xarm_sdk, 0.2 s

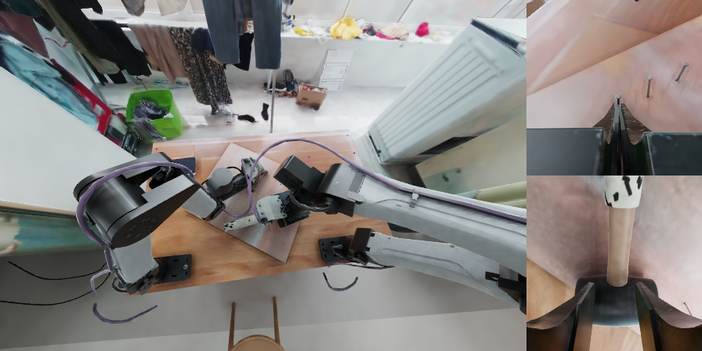R 135 -109 72, -8 35 -93, 97 24 1, 36. L 292 -53 31, 47 -87 -13, -88 -47 -4, 1. Camera 60 5 565, 38 -8 -92, -10 -99 5
right.set_servo_cartesian([134.6, -108.6, 72.4, 179.5, -21.3, 104.0])
right.set_gripper_position(356)
left.set_servo_cartesian([291.9, -52.6, 30.7, -162.8, -82.1, -79.2])
left.set_gripper_position(9)

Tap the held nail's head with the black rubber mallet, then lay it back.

right.set_servo_cartesian([133.6, -98.3, 55.0, 179.6, -21.8, 106.6])
left.set_servo_cartesian([292.1, -52.7, 30.8, -162.8, -82.1, -79.3])
left.set_gripper_position(0)
